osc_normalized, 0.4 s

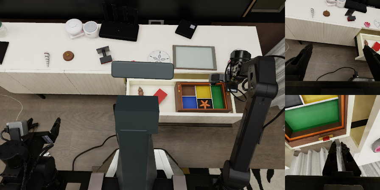R 409 -427 165, 20 -15 -97, 97 -12 22, 12. L 153 331 376, 91 -1 -41, 6 -99 14, 101. Camera -5 -12 1069, 36 0 -93, 3 -100 1

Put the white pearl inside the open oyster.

[0.246, -0.077, 0.109, 0.013, -0.263, -0.112, 0.83, 0.000, 0.000, 0.000, 0.000, 0.000, 0.000, -1.00]
